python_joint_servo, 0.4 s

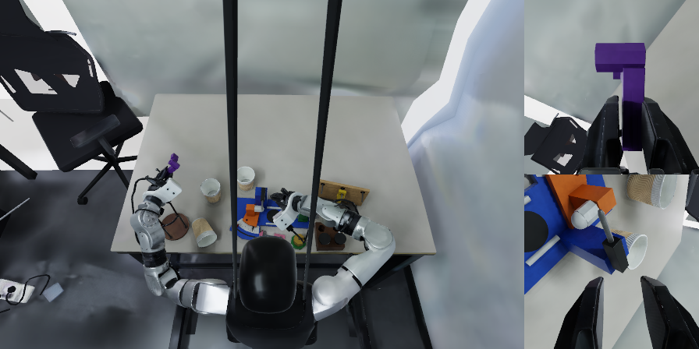R joints -94 -67 85 -18 1 0 26, 323 -14 169, 42 63 -65, 26 60 75, 23. L joints -24 58 33 -7 4 19 -55, 354 311 282, 98 -14 -14, -20 -59 -78, 13. Camera -117 3 1061, 51 3 -86, 3 -100 -2
right.servo_j([-1.640, -1.178, 1.481, -0.319, 0.020, 0.005, 0.455])
right.gripper.move(0.023)
left.servo_j([-0.424, 1.014, 0.576, -0.130, 0.070, 0.324, -0.966])
left.gripper.move(0.013)

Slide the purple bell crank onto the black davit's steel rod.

right.servo_j([-1.696, -1.124, 1.499, -0.229, -0.098, -0.199, 0.491])
right.gripper.move(0.025)
left.servo_j([-0.540, 1.046, 0.392, -0.157, 0.133, 0.242, -0.926])
left.gripper.move(0.000)
